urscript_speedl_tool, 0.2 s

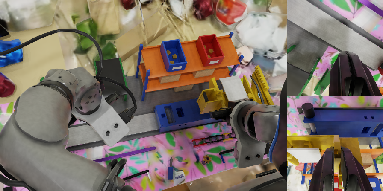R 225 605 273, -11 87 48, -97 0 -24, 7. L -38 653 260, 11 99 2, -72 9 -69, 0. Camera 715, 9 89 45, 100 -10 0

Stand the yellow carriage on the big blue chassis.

speedl(in_tool([0.004, 0.040, 0.021, 0.00, 0.00, 0.00]), a=5) # right
rq_move(255) # right
speedl(in_tool([0.000, 0.000, 0.000, 0.00, 0.00, 0.00]), a=5) # left
rq_move(255) # left
